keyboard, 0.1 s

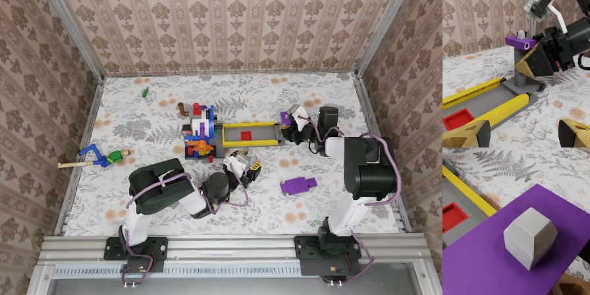R 210 876 578, -63 47 61, 68 -3 73, 24. L 74 839 426, 65 3 76, 76 -2 -65, 48. Camera 948, -3 87 49, 100 3 0

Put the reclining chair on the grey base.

R> a1 x24
